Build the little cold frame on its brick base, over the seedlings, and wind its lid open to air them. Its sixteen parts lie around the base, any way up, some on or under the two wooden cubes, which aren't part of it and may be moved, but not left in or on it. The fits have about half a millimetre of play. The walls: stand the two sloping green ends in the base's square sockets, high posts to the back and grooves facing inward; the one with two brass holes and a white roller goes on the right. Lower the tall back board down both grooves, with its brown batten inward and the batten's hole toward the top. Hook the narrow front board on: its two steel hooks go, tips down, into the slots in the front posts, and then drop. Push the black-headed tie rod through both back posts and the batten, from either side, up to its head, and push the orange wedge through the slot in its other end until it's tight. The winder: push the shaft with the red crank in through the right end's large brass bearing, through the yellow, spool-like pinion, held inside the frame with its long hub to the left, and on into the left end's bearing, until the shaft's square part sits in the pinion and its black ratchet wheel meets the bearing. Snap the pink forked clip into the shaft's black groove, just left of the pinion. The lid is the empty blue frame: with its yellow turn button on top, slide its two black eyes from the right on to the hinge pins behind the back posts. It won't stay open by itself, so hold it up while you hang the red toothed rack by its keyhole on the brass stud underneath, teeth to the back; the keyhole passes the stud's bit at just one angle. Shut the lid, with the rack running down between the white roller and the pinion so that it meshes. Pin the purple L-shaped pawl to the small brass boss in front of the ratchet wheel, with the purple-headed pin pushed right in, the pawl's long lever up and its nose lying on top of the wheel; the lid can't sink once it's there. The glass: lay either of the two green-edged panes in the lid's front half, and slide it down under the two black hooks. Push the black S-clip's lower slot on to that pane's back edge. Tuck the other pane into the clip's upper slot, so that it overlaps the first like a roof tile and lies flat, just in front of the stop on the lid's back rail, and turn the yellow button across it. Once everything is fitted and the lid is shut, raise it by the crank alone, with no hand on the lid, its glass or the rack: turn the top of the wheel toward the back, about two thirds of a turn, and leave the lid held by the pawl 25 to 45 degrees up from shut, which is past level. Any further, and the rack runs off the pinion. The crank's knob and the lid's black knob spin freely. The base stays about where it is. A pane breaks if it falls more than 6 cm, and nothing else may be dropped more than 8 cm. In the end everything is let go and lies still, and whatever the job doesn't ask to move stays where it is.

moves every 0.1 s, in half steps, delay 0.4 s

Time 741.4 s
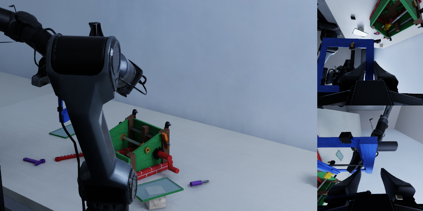C517 R456556538450498587502400499055 L459575548581550470537496593022

R498504504
R498504504
R500504504
R500504504
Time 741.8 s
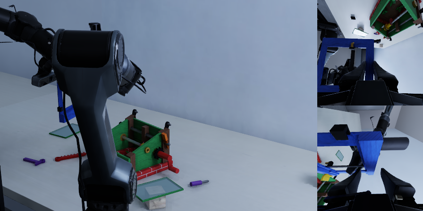C517 R456557541450499587502400500055 L459575548581550470537496593022

hold
hold
hold
R500498500500500500460
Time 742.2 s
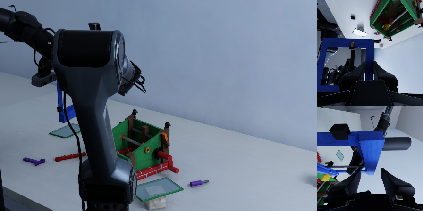C517 R456557541451499587502400500055 L459575548581550470537496593022

R500498500502500500460
R500500500500500500460
R500498500500500500475
R500498500500500502475
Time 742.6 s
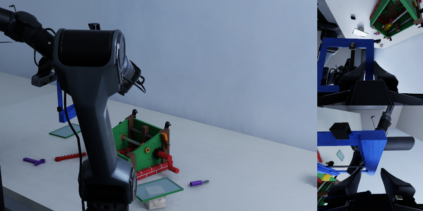C517 R456557541451500587501400501048 L459575548581550470537496593022

R500498500500500502475
R500500500500500500531
R500500500500500500531
R500498500500500500525
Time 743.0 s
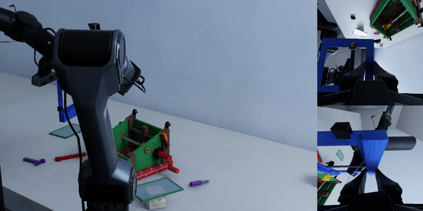C517 R456557541451500587501400501026 L459574548581550470537495593022

R500500500500500500505
hold
hold
hold
hold
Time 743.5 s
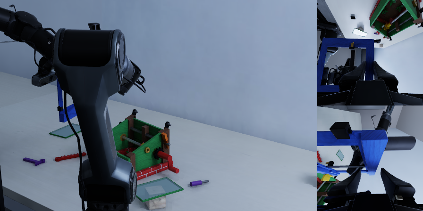C517 R456557541451500587501400500055 L459574548581550470537495593021

hold
R502500496
R504500494500502502500
R509500484
R513500473
R518502463
R516502455
R510502456
R508502462
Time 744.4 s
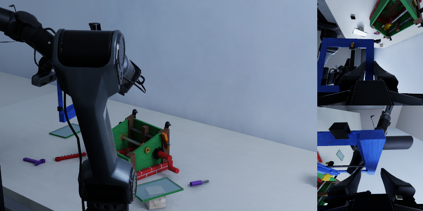C517 R457557541452500588502400501055 L459574548581550470537495593021

R501502472502494498494
R499502480500496498494
R495502486
R494502490
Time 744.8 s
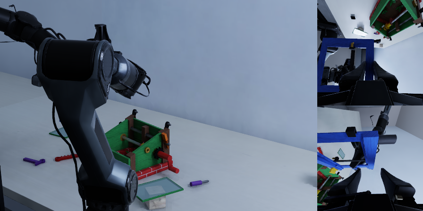C517 R460557535453499588503400501055 L459574548581550470537495593021

R496502492
R496504494
R496504494
R496504494
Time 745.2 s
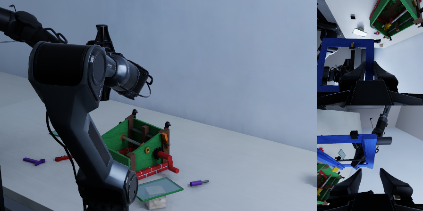C517 R461557533452499588503400501050 L459574548581550470537495593021

R498502496
hold
hold
hold
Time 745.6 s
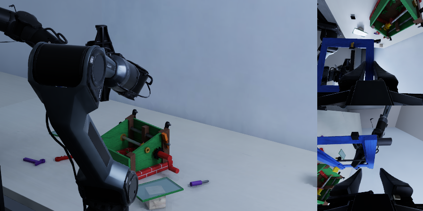C517 R461557533452500588503400501050 L459574548581550470537495593021

R502498496502500500506
R502498494500500500506 L500500498
R502496492
R502496490 L502500498
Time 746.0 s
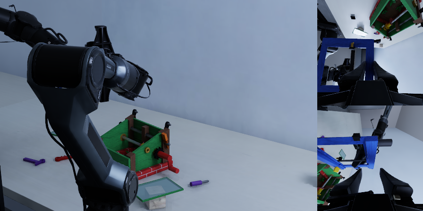C517 R461557532451500587502400501050 L459574548581550470537495593021

R502498494
hold
hold
hold
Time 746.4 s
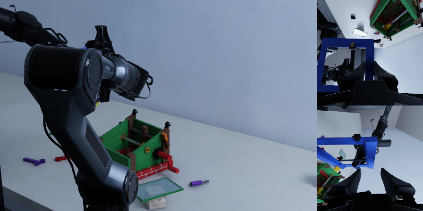C517 R461557531451500587502400500055 L459574548581550470537496593021

hold
R496500510
R489500518
R482498533
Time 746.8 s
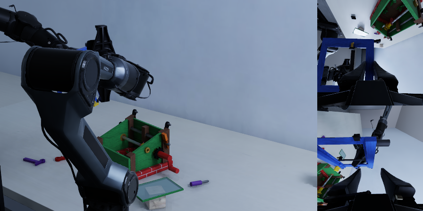C517 R461557531451500587502400500055 L459574548581550470537496593021

R482496547
R488496551
R490498548
R494498538
R497500530
R501500520
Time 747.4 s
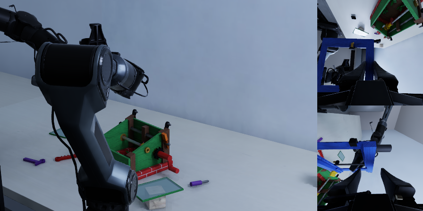C517 R457556534449499586502400499055 L459574547581550470537496593021

R503502516
R502498510
R502500510
R502500510
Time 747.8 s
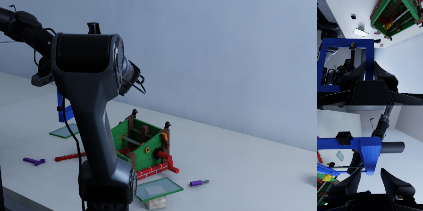C517 R456556539450499587502400500055 L459574547581550470537496593021

R502500510
R502500508
R500500504
hold
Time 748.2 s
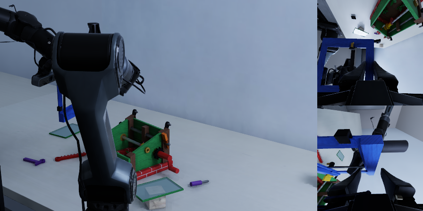C517 R456557540451500587502400501055 L459574547581550470537496593021

hold
R500500500500500498460
R500500500500500498460
R500500500500500498460
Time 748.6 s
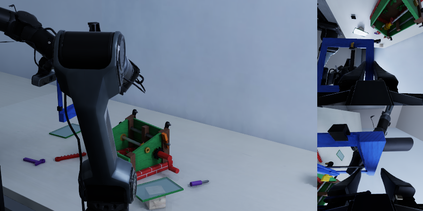C517 R456557541451500587502400501055 L459574547581550470537496593021

R500498500502500500475
R500498500500500500475
R500498498500500498475
hold
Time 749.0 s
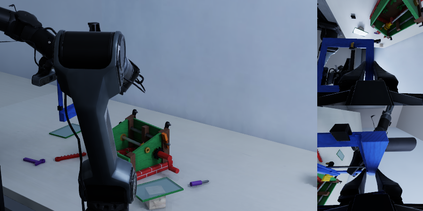C517 R456557541452500588501400501026 L460574548581550470537496593021

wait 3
R500500500500500500531
R500500500502500500531
R500500500502500500524
R500500498500498500505
hold
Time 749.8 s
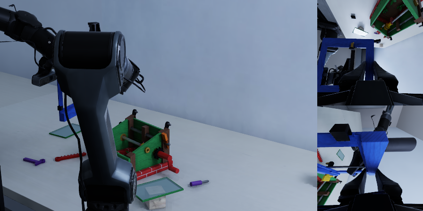C517 R456557541452500588501400501028 L460574548581550470537496593022

hold
hold
hold
hold
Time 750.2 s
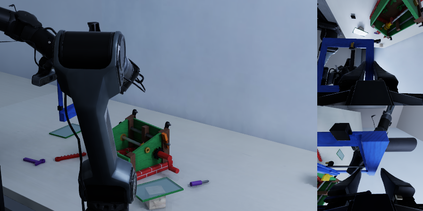C517 R456557541452501588500400501054 L460574548581550470537496593022

R500500496
R504500494
R509500484
R513500477
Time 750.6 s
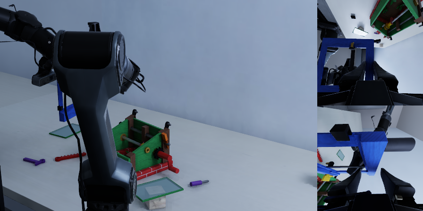C517 R456557541451500587501400501055 L460574548581550470537496593022

R516504465
R516508459
R514508463
R512508469
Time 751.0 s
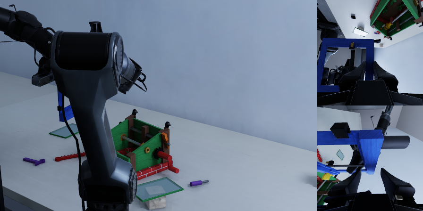C517 R457556540451500587501400501055 L460574548581550470537496593022

R507508478498500500495
R503508486498500500495
R500508492
R500508496
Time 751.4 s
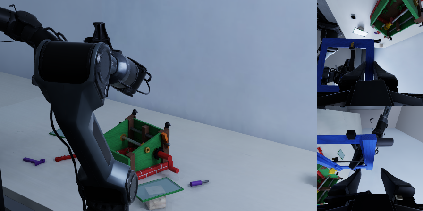C517 R460556535451499587501400500055 L459574548581550470537496593022

R500508498
R500508498
R500508498
R500506498
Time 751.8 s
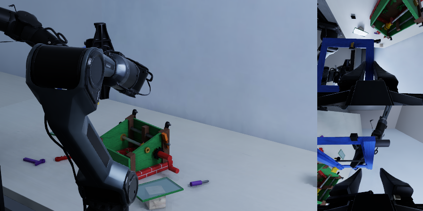C517 R460556532451499587501400500051 L459574548581550470537496593022

hold
hold
hold
hold
R504500498500502500505
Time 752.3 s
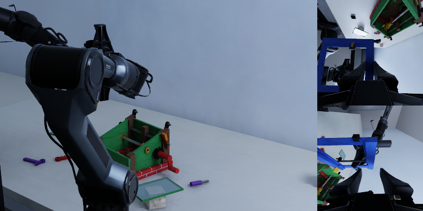C517 R460557532451500587501400501051 L459574548581550470537496593022

R504500496500502500505
R506500496 L500500502
R508502496 L500502504
R506502496
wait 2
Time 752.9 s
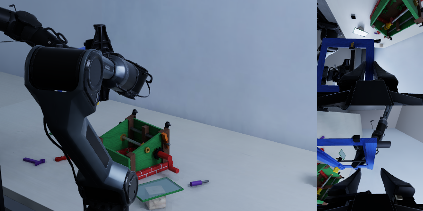C517 R460556531451500587501400500055 L459574548581550470537496593022

hold
hold
R492500508
R487500517
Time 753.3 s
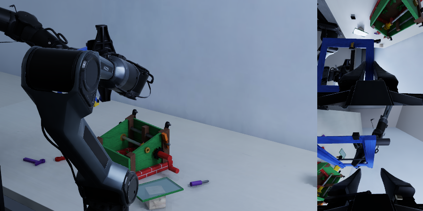C517 R462557531452500588501400501055 L459574548581550470537495593022

R480500533
R482498547
R488498551502506498500
R492498548502506498500
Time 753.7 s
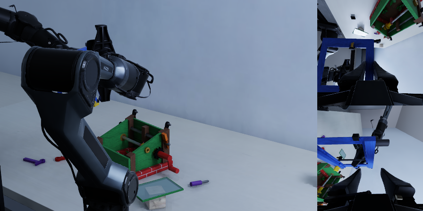C517 R460556531451500587501400500055 L459574548581550470537495593022

R496498536
R497498528
R499500520
R501500516
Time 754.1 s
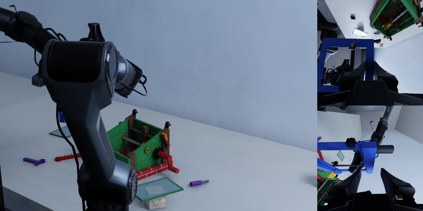C517 R457556535450499586501400499055 L460574548581550470537495593022

R503498512
R504498510
R504500510
R504500510
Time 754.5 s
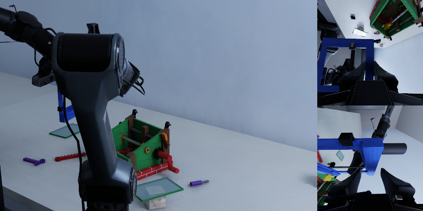C517 R455557539451499587501400499055 L460574548581550470537495593022

R502500508
R502500504
hold
hold
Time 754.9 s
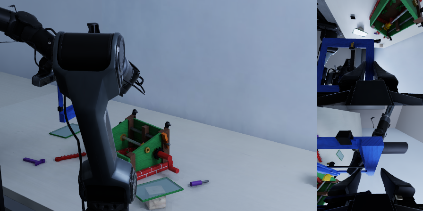C517 R456557540451499587501400499055 L460574548581550470537495593022

R500500500500500500460
R500500500500500500460
R500500500500500500460
R498496500500500500475
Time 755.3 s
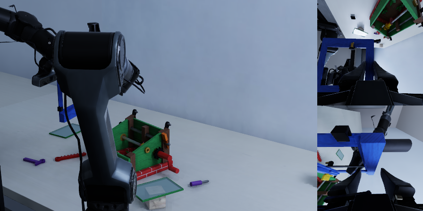C517 R456557540452500588500400500055 L459574548581550470537495593022

R498498500500500500476
R500498500500500500476
R500498498500500500531
R500498498500500500531
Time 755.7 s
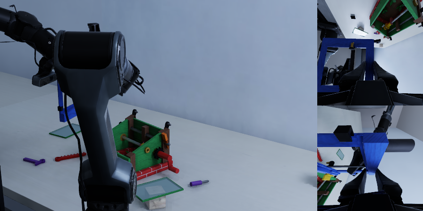C517 R456557541452500588500400500026 L460574548581550470537496593022

R500498500500500500524
R500500498500500500505
R502500496
R504500492
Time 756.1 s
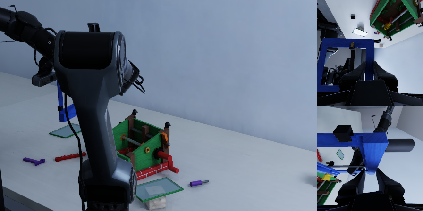C517 R456557541452500588500400500041 L460574548581550470537496593022

R509502482
R513502475
R516504463
R514504457
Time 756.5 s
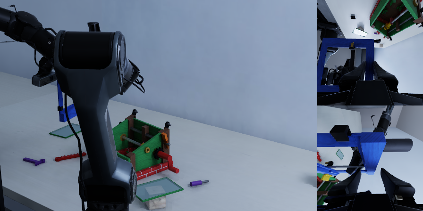C517 R456557541452500588500400500055 L459574548581550470537496593022

R512504459
R508506464
R503506474500496502495
R499506482500496502495
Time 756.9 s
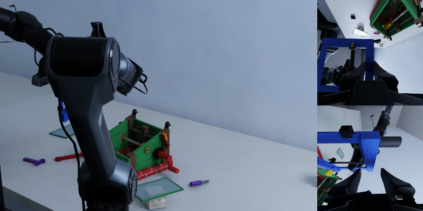C517 R459556537453500588500400500055 L459574548581550470537496593022

R496506490
R496506492
R496506494
R498506494
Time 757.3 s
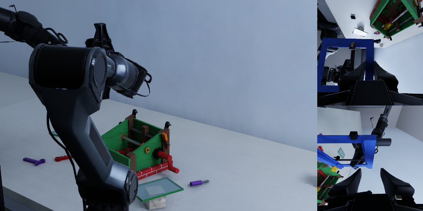C517 R461556533453499588501400500052 L459574548581550470537496593022

R498506494
R498502496
hold
hold
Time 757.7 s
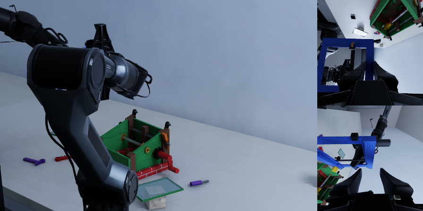C517 R461556532452499588501400500051 L459574548581550470537496593022

hold
R502500498500500498505
R502500496500500498505 L500498502
R504500496
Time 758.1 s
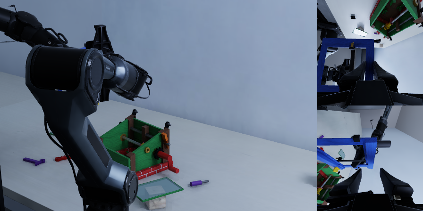C517 R460557532451499587501400500051 L459574548581550470537496593022

R504498494
R504498496
hold
hold
hold
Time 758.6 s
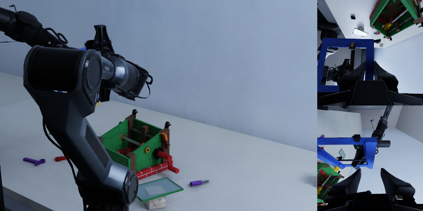C517 R461557531451499587500400500055 L459574548581550470537496593022

hold
hold
hold
hold
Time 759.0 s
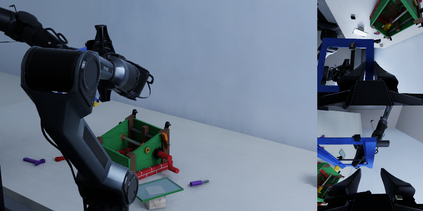C517 R461557531451500587500400500055 L459574548581550470537496593022

hold
R494500510
R489500519
R482500535
R484498549498502500500
R487502553
R490502550
R494502538
R497502530
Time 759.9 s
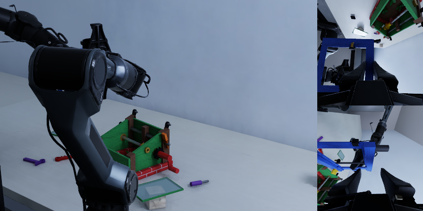C517 R458556532449498586500400498055 L460574548581550470537496593022

R501504520
R501504514
R504504510
R504504510
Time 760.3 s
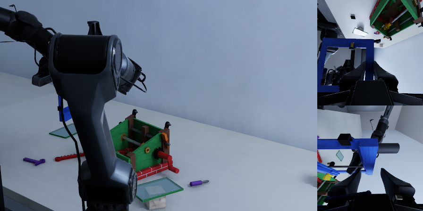C517 R456556539450499586501400500055 L460574548581550470537496593022

R504504510
R504504510
R502502508
R502502504
